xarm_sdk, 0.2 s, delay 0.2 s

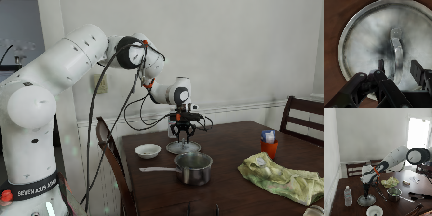R 724 78 43, 0 1 -100, -59 81 1, 42. Camera -115 -615 476, 69 69 -22, 70 -71 -4
arm.set_servo_cartesian([724.2, 77.8, 43.3, 179.5, 0.1, -144.1])
arm.set_gripper_position(422)

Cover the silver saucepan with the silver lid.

arm.set_servo_cartesian([724.2, 77.6, 43.0, 179.5, 0.2, -144.0])
arm.set_gripper_position(20)
